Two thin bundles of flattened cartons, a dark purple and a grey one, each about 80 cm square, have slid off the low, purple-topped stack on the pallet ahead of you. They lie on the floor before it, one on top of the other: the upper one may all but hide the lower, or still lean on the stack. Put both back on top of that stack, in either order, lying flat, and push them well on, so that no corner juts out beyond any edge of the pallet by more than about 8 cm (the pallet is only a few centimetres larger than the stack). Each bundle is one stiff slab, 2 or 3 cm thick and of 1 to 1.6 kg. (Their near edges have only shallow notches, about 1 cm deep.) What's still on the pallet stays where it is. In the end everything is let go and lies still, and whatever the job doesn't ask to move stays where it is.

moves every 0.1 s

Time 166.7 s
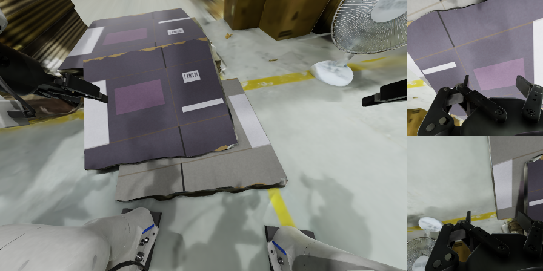C560 R603553298503588547401498511087e571508151 L425556316507590544401502512087e420508168

R494508510498499500500 L490508508498497500500
R489516519496498500500 L481516517496494500500
R484523529494498500500 L472522525494492500500
R487519526495499500500 L476517523495493500500
R486520530494499500500 L474517526495493500500
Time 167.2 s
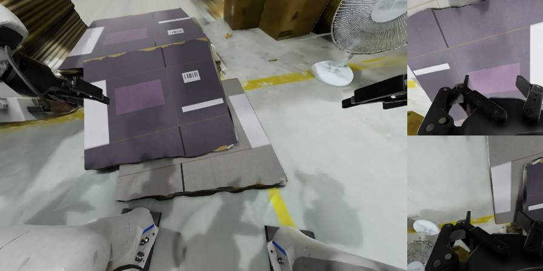C560 R599559302503590543400499508087e573502157 L419562320506592540400504506087e422502174

R485519533494499501500 L472517529495492501500
R483519537493499501500 L467520532494490501500
R486513531494499501500 L474515525495492501500
R486515533494499501500 L473516527495492501500
R485516535494499501500 L472517529494491501500
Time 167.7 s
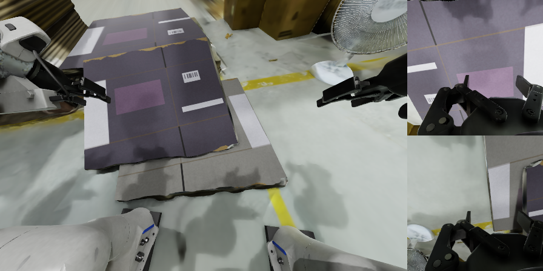C560 R595567311502593536400500505087e576493170 L410569328503594534400504497087e423492188

R482519538494499501500 L468519532494490500500
R485514531495500501500 L474514526495492501500
R485516533495500501500 L473516527495491501500
R484517535494499501500 L471518529495491501500
R481520538494499501500 L467520532494490501500
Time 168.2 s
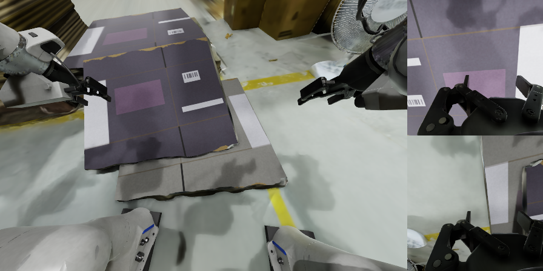C560 R590574320502596529400501503087e578486184 L401576336500596528401504488087e423485204

R485515532495499501500 L474515526496492501500
R484517534495499501500 L473517527495491501500
R483518536494499502500 L472518529495491500500
R481520538494499502500 L469520531495490500500
R477524541493499503500 L465524531495489499500
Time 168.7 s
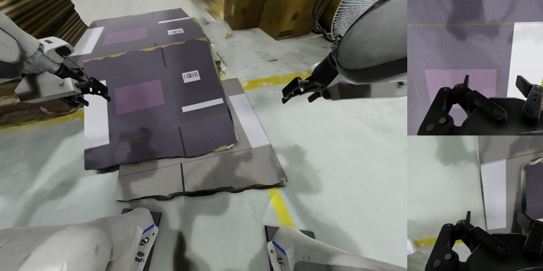C560 R585581329501597523400501500087e579482199 L392583343497598521402502479087e422482220

R475528542493498503500 L464527530496489498500
R477525538494498503500 L468524526497491498500
R475525532495497506500 L469524513500493496500
R473525527496496509500 L469524500503496493500
R478519521498496509500 L475518495504498493500
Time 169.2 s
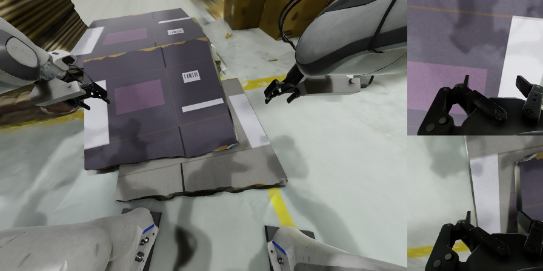C560 R577591338495599515400496497087e579482218 L381593349499599517405505469087e420482236

R479517515499495510500 L476515484507500493500
R479515511500494512500 L480514475510502492500
R478515508501494513500 L483515469511503491500
R478515506502493513500 L484516462512504490500
R478516505502493513500 L485514460513504490500
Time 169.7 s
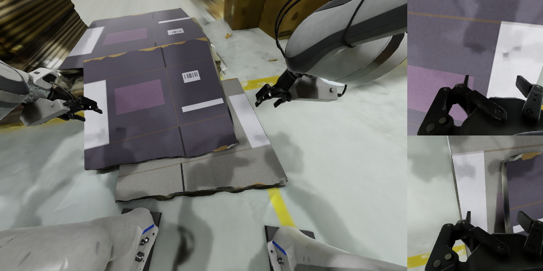C560 R567599341478597512403479490087e579483226 L369602340512596525407519470087e417483236

R478518503502493513500 L487512459515504490500
R485513503502495509500 L494505471512504493500
R485514502502495509500 L494505471512504493500
R483514502502495511500 L494506471512504492500
R480516501502494513500 L492509466513504490500
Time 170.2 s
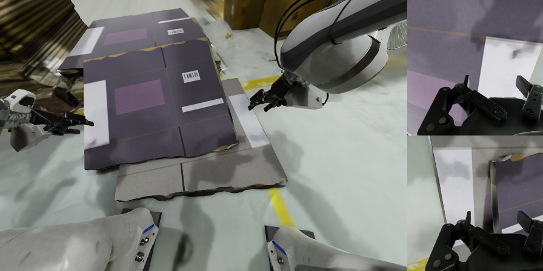C560 R560604341464592511408466484087e579484231 L362608327522591536408532476087e415483232

R486512501502495509500 L496505474510504492500
R486514500501495509500 L495506473511504491500
R483513500501494511500 L494508473512504490500
R478515500501494513500 L489512468513504489500
R484511501501495510500 L490510475509503493500
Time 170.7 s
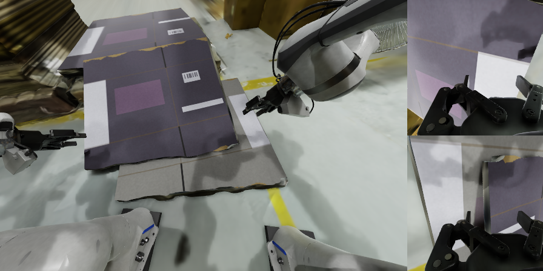C560 R554610340453588510413456478087e579485235 L359611316533583545412545483087e412483231

R483512502501495511500 L487511476509504493500
R480512502501494512500 L485511477510504492500
R477513503501493514500 L481514473511504491500
R475519504501493514500 L478522469511504492500
R474523506501493515500 L477527469510504492500
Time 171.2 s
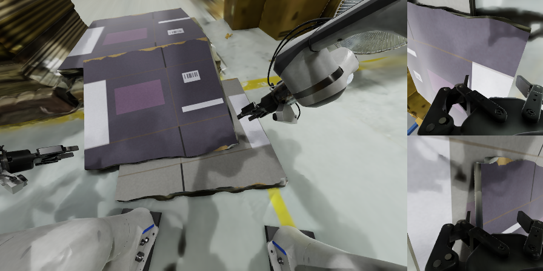C560 R546617338440579507422443472087e578488243 L354617302545570555418557493087e407486244

R480519507501495512500 L482524479507504494500
R483521510501496509500 L488527490505504496500
R485521512501497507500 L494527500504504497500
R485519512501497506500 L498526506503503498500
R489513511501498505500 L499518506503502498500
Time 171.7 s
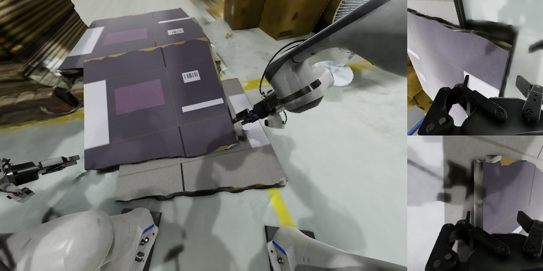C560 R541626338434575504428438469087e578493252 L351626297550565557421562497087e399494260

R491511511501499504500 L499515506503502499500
R493509511502500504500 L499511507503501499500
R493508510502500503500 L500510508
R494508510502500503500 L501508508
R495508510 L501507508
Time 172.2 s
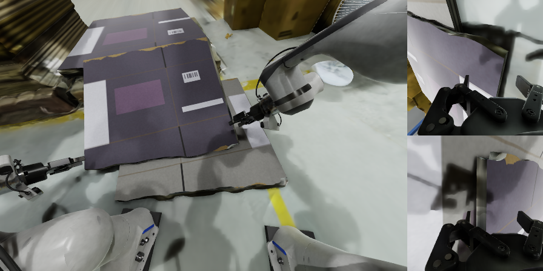C560 R538630339432573503430436469087e578496256 L351632298551565557422563498087e396498265

R496508510 L501507508
R497508510 L500507508503500500500
R497508510 L500506507
R498505510 L500504506
R498502509 L499501505
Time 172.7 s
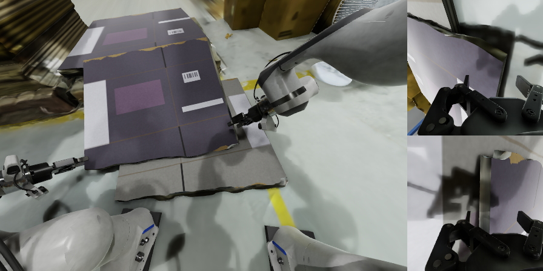C560 R537633340432573502430435469087e578498259 L352635299551565557422563498087e395500267

R499500509 L499499505
R500499509 L498498505
R500499508 L498498505503500500500
R500499508 L499498505
R500500506 L499498504
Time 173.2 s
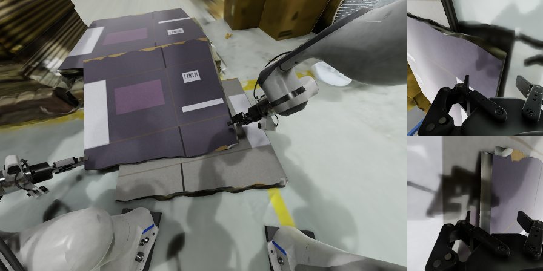C560 R537633341431573503430435468087e578498259 L352635300551564557422563499087e395500267

R500500504 L500499503
R500500502
hold
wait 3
R494500498 L505500501
R487500497 L510500503
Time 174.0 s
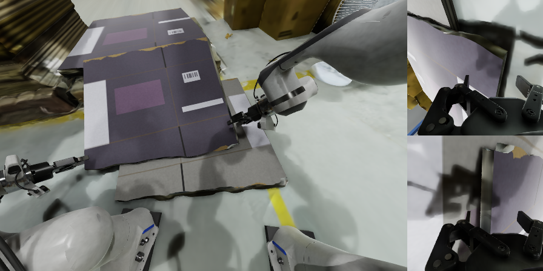C560 R536633342431572504431435468087e578498260 L352634301551563558422563500087e394500267

R482500496 L515500504
R480501495 L519500504
R479502493 L521500505
R479502492 L523499505
R478502491 L525497506
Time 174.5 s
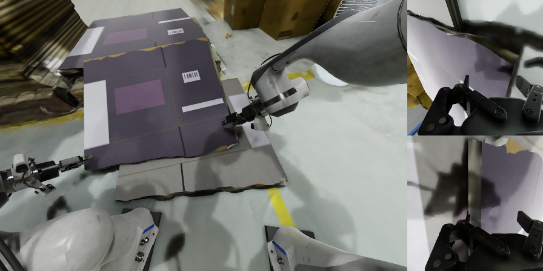C560 R529633342430572505431435467087e576498260 L357636302553562558424564501087e395500268

R477501491 L526495506
R477495490 L525490506
R474489489 L524485505
R474477492497500500500 L519474506
R473465495496500501500 L520463508498498500500
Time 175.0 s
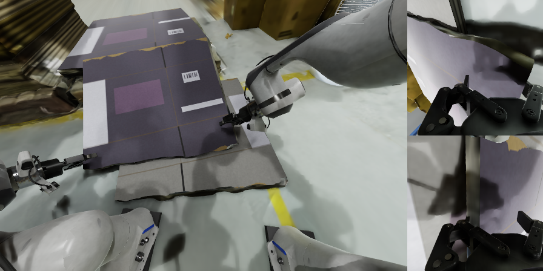C560 R527633342432573506429437468088e575498259 L360634304550565558421561499087e399496264

R474449503494500501500 L521448514496498497500
R475437510492500501500 L522437518494498495500
R476428516491500501500 L523429524493498495500
R477425518490500501500 L523425526492497494500
R479426519489500500500 L524424528493497494500
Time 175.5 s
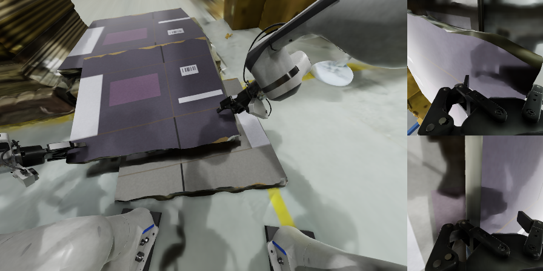C560 R522615350432574503428435475088e575495254 L359616310550570552422562492087e407487247

R482431518488500499500 L519426526492496495500
R487435517488500499500 L514430524491496496500
R486437518488500499500 L513434524491496496500
R484444521490501499500 L511446527492496496500
R482452524492501499500 L509455530493496496500
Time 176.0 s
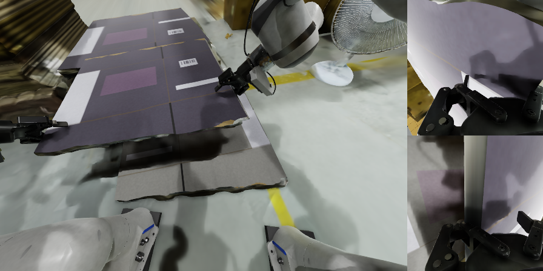C560 R521596360432574499428433482088e575494253 L359594318549573548424563483087e412483230

R478467530495502499500 L506470536495497497500
R475480534497502500500 L503481540496498497500
R472489538499502500500 L500490545497499498500
R470493540500502500500 L497496549498498497500
R469494543502503500500 L496499552499498497500
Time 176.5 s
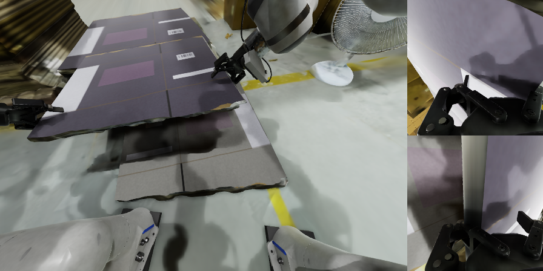C560 R517589375432573503427433485088e574499261 L355587332547573549425563479087e411484237

R468495545503504500500 L495499553
R467494545503504501500 L495498553500499498500
R466492545503504501500 L494497553
R466491546503504501500 L494497553501500499500
R465490547504504502500 L494496553501500499500
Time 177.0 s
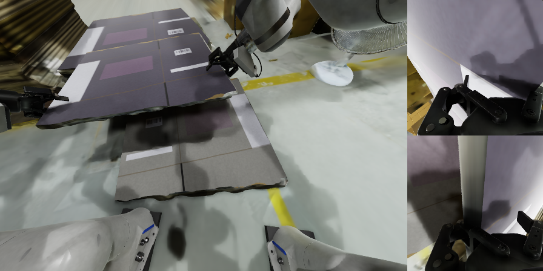C560 R512589392432572512427433485088e571508270 L350587348546573551425562477087e410488253

R465491547504505502500 L494496553502499499500
R464491547504505501500 L494496552
R463491547504504501500 L494495551501499498500
R462491547504504501500 L493495551501499497500
R464492546505504501500 L493495550501499497500
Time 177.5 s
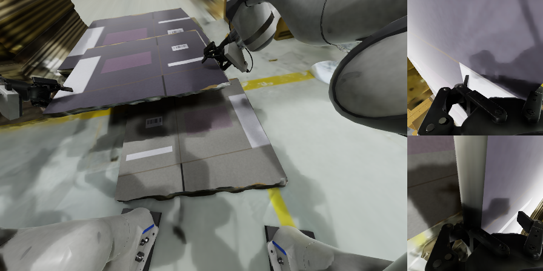C560 R507589408432570520427433485088e569519278 L345588363543573553424562478087e408494265

R466492543505504501500 L494496547501499497500
R470493532503502501500 L498496537501499497500
R476496526503502501500 L497498529501499497500
R482497521 L495499523501499497500
R485497517502501500500 L494499520501499497500
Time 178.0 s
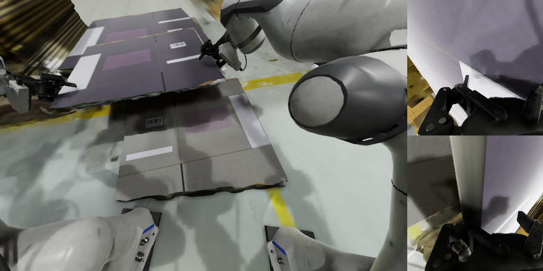C560 R503591420431567527428432485088e566533285 L341590374543571555425562479087e404500273

R489498513 L492499515
R492497509502500499500 L491499511501498499500
R494496507 L491500508
R495494505 L492500505501499499500
R496493505 L492501504
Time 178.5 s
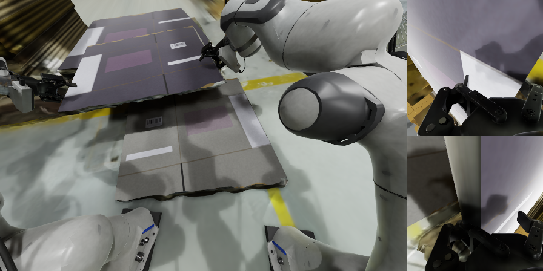C560 R504595424431566529428432485088e566539287 L337592377544570556426563479087e402503277

R497493505502499499500 L492501504
R497493504 L493502504501500500500
R496492502 L495501503
R494490500 L498500503
R493490499 L499498502
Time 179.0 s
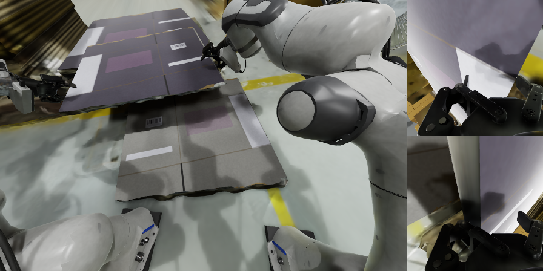C560 R505595426431566530428432485088e566541288 L335593377544570557426564479087e400505278

R492492498 L500498502
R492491498 L500497501
R492491498 L500498501
R492492498
R492493498
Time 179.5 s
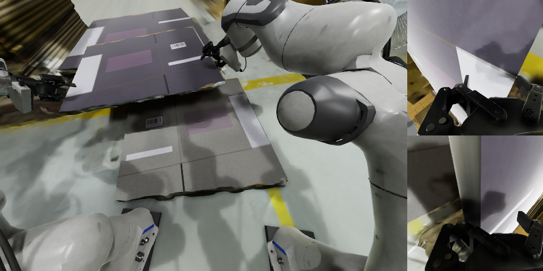C560 R505594426432566530428433483088e566541288 L335592378544570557426564479087e400505278

R492495497
R493498497
R495500498
R498501499
hold
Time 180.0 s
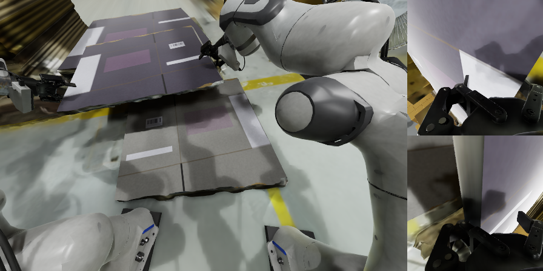C560 R503593425431566529428433482088e565541288 L335592378544570557426564479087e400505278

hold
hold
hold
hold
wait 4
L489500490
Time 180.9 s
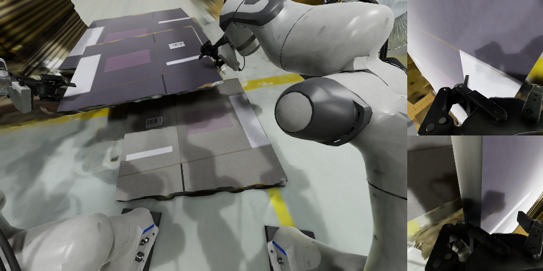C560 R503593425431566529428433483088e565541288 L335592378544569557426564479087e400505277

L478500479500499499500
L476500477
L478500468497498498500
L484501462494497497500
L491501466493498498500
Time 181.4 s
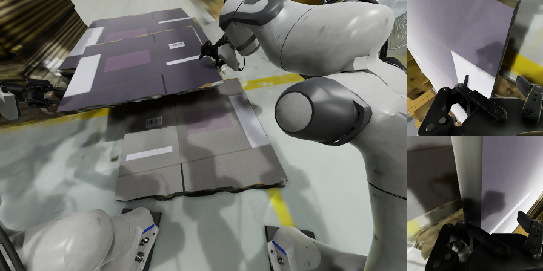C560 R503593425431566529428433483088e565541288 L327592368544568558428566477087e397505275

L500501461491496497500
L508500455489494495500
L515498449488492494500
L516495459490493495500
L519494458490493494500
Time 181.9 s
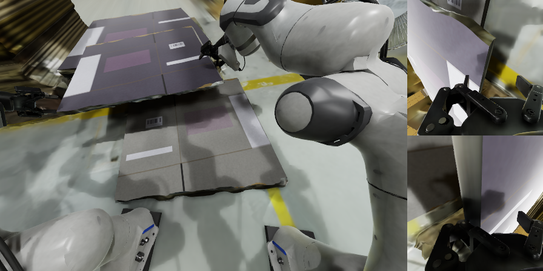C560 R503593425431567529428433483088e565541288 L326593355544572554432566467087e397501271

L522495456489492494500
L524496450488491493500
L521496459490492495500
L525496460491492495500
L530497460490491495500
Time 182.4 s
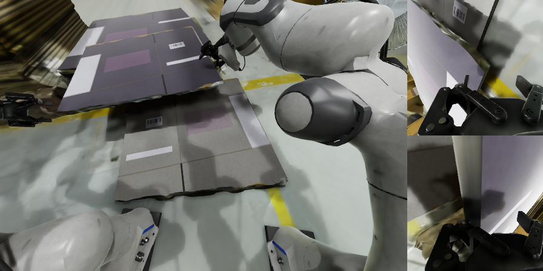C560 R503593425431567529428433483088e566541288 L330592341546574549440567456087e401495263

L529498463490491496500
L538497473492491497500
L546497484494491498500
L548497491495491498500
L552498497497492499500
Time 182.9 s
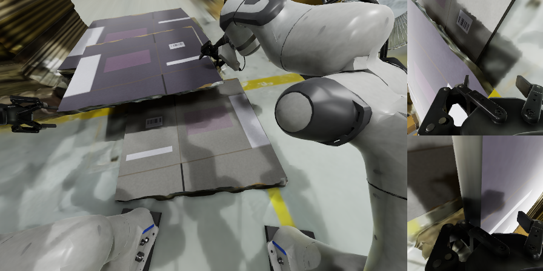C560 R503593425431567529428433483088e566541288 L341592335545576547445565448087e406489254

L553498500498492500500
L555498502498493500500
L544497500499494500500
L543496501499494500500
L544497501499494500500
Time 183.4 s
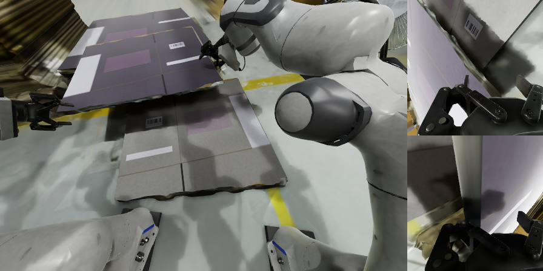C560 R503593425431567529428433483088e566541288 L358592338543575549449566444087e412484241

L548498503499493500500
L540498502499494501500
L541498502499494501500
L543497503499494500500
L547498505499493500500
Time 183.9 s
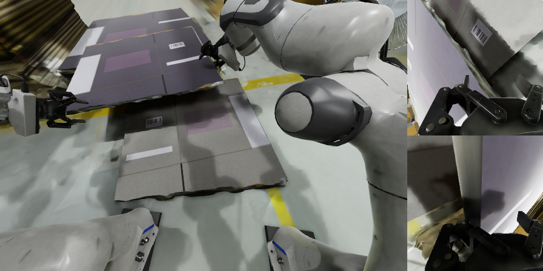C560 R503593425431567529428433483088e566541288 L373592341541576551452565442087e415483232

L539497503500494500500
L540497504500493500500
L541497505501493500500
L546497507501492499500
L538498505501493499500
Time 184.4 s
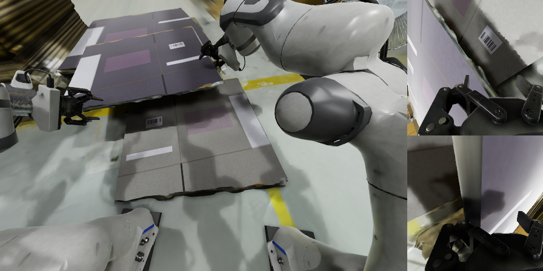C560 R503593425431567529428433483088e566541288 L388592344539576552454565440087e418482225

L539498505501493499500
L540498505501493499500
L546497507500492499500
L538497505500493500500
L538497505500493500500
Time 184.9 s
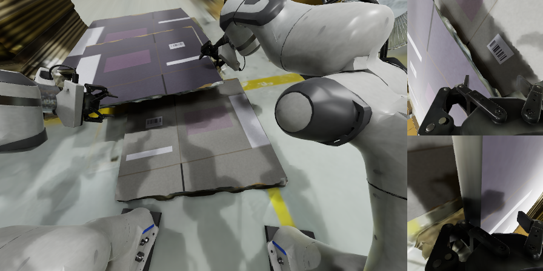C560 R503593425431567529428433483088e566541288 L403592348537575554457566438087e419482222

L539497505501493499500
L544498507501493499500
L535498504500494499500
L536499505500493500500
L536498508501492500500
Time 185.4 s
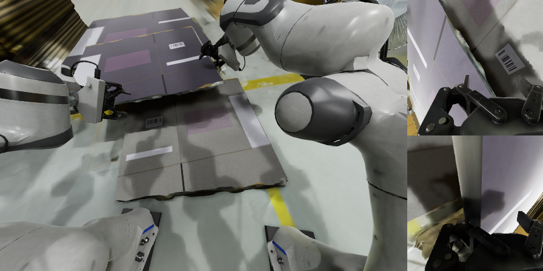C560 R503593425431567529428433483088e566541288 L416592351535575556460566437087e421482222

L539498509501492499500
L539500512501491499500
L533502514501490499500
L527504516501491500500
L517503514501494501500
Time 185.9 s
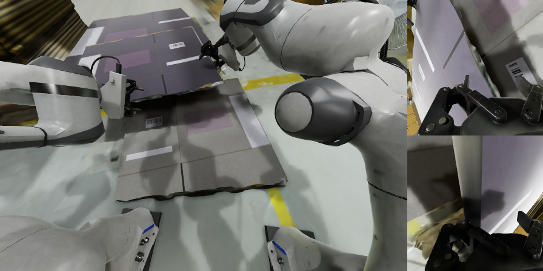C560 R503593425431567529428433483088e566541288 L432591355532572561468569435087e422482225

L511503515501495502500
L507503515501495502500
L506502514501495502500
L506502513501495502500
L506502511500496503500
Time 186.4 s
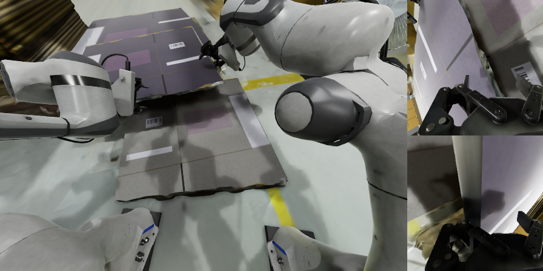C560 R503593425431567529428433483088e566541288 L435591359530571564472570435087e424482230

L505502510500496503500
L505502510500496503500
L505502509501496502500
L503502507501497503500
L500502505500498503500
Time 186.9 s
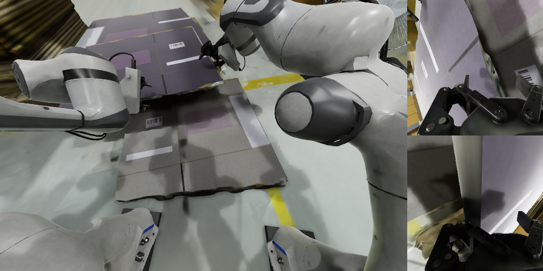C560 R503593425431567529428433483088e566541288 L438592362528570565474571435087e426482233

L498502503500498503500
L497501502499498503500
L497501501499499503500
L498500501
hold
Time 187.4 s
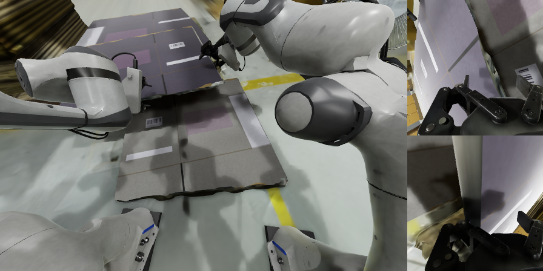C560 R503593425431567529428433483088e566541288 L438592362527571566473571435087e426482234

hold
L498501501
hold
hold
hold
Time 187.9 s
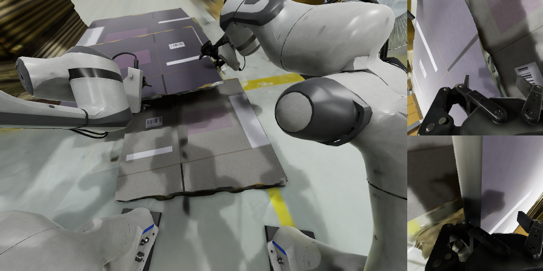C560 R503593425431567529428433483088e566541288 L438592362526571565472570434087e426482235

hold
hold
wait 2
L499500506
L497500513
L496501519
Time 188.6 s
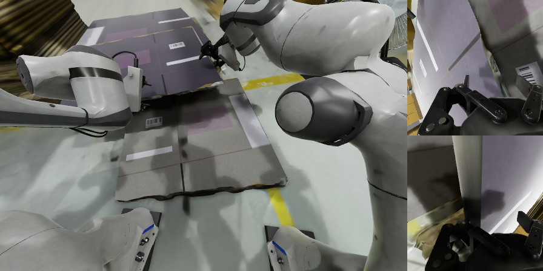C560 R503593425431567529428433483088e566541288 L437592364525571565473570434087e426482236

L495502523
L496501525501500499500
L496499525
L496493524502501498500
L495485524503501497500
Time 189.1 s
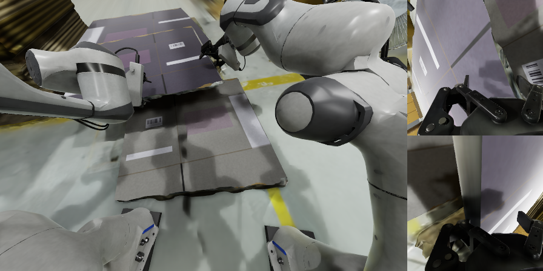C560 R503593426431567530428433483088e566541288 L436592370524572565473570434087e428483241

R512501499 L493477530505500497500
R525502500499498500500 L492472536507500496500
R537503498 L489473546508499496500
R546507495498497499500 L485476553509497497500
R536510494498497500500 L486481546507497498500
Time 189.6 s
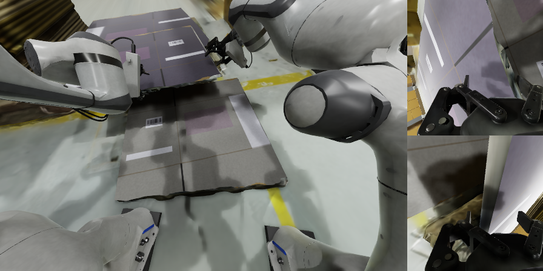C560 R512590427432567530427434483087e569539288 L434588378525569568476573436087e429483245

R533509484498497500500 L486484549508497498500
R531508476498497500500 L485485552508498498500
R526507474498497500500 L485485548508498499500
R528505468 L483484550508498499500
R530504464 L483484550509498499500
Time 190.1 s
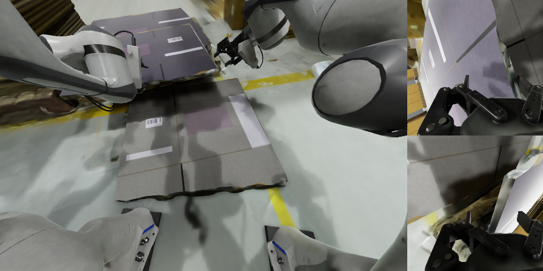C560 R524589421431567528428433482087e575528284 L430587392522566572481575437087e432487256

R531504462 L484484550509498499500
R533504459 L483484551509498499500
R534503458 L483483553509498499500
R533503459 L483483552509498500500
R534503459 L482483553509498500500
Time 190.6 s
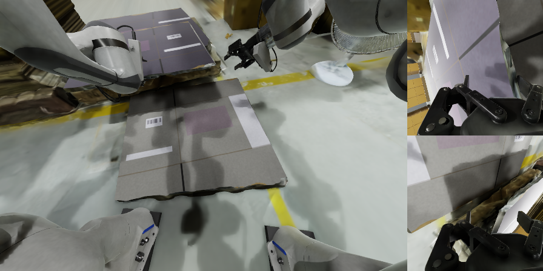C560 R536588408431567527428433482087e580513275 L426586406520562576485579440087e434491265

R534502459 L482484553509498499500
R532502461 L482484552508497499500
R522503472 L481485555508496499500
R511504483 L480485558507495499500
R503506492 L482486551506496498500
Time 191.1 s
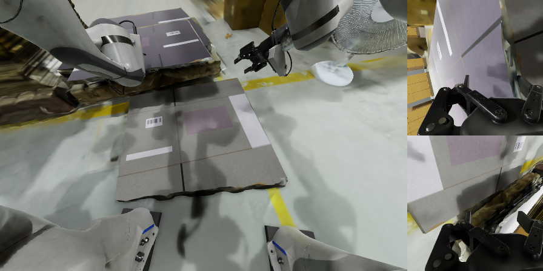C560 R546586397431568527427433482087e583504266 L423584419517559579487581443087e435497274

R499507499 L481487553505495499500
R500507503 L479488555504495499500
R502504505 L480487548504495500500
R502502506 L478488551504494500500
R502501506 L477488553503493500500
